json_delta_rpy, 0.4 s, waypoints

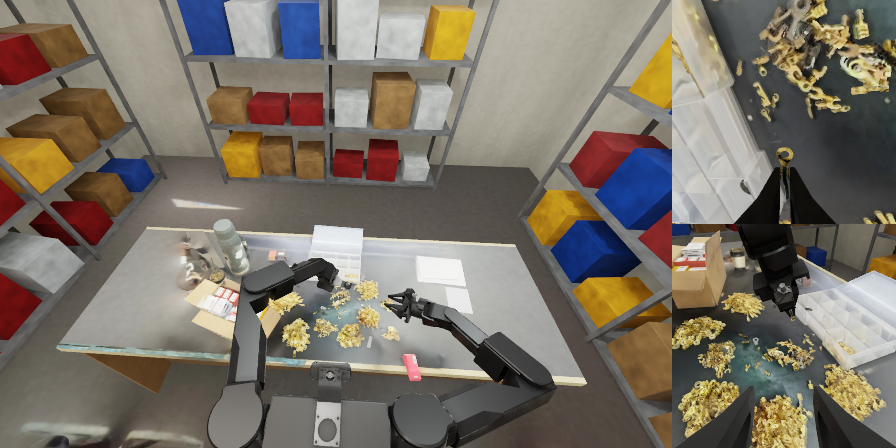R 439 -206 188, 42 87 -26, 90 -43 1, 37. L 574 36 79, 28 -5 -96, -90 33 -28, 6. Camera -100 -19 1156, 70 3 -71, 5 -100 0

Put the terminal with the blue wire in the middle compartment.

{"right": {"rotation": {"roll": 0.0, "pitch": -0.1, "yaw": 0.1}, "grip": 0.38}, "left": {"position": {"x": 78.8, "y": -5.0, "z": 2.9}, "rotation": {"roll": -5.2, "pitch": -7.2, "yaw": 15.5}, "grip": 0.00}}
